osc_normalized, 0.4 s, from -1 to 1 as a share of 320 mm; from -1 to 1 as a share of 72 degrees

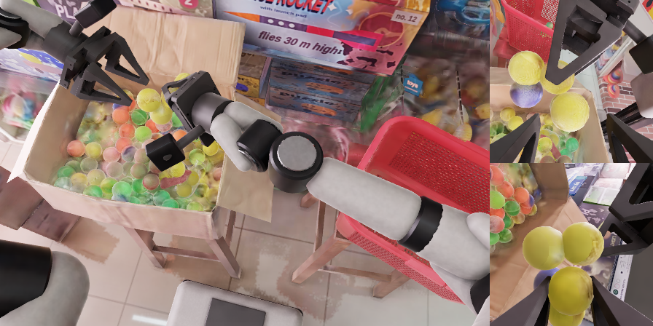R 412 153 1067, 41 80 -43, 17 40 90, 34. L 401 215 1083, -19 -87 -45, -94 3 34, 57. Camera 115 -45 1558, 39 11 -91, 24 -97 -1

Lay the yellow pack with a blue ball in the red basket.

[0.000, 0.000, 0.000, 0.000, 0.000, 0.000, 1.00, 0.013, 0.169, 0.143, 0.029, -0.047, 0.081, -0.30]
